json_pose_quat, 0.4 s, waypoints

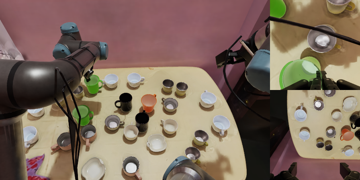R 375 -313 438, 48 0 -88, 1 100 0, 88. L 691 241 75, -8 -9 -99, 67 73 -12, 5. Camera -72 38 880, 63 -5 -77, -8 -100 0
{"right": {"position": [0.375, -0.313, 0.438], "rotation": [0.250, 0.004, 0.968, 0.001], "gripper": 0.088}, "left": {"position": [0.691, 0.241, 0.075], "rotation": [0.023, -0.361, -0.930, 0.057], "gripper": 0.005}}

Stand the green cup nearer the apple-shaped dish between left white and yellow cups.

{"left": {"position": [0.690, 0.242, 0.071], "rotation": [0.025, -0.362, -0.930, 0.056], "gripper": 0.000}}
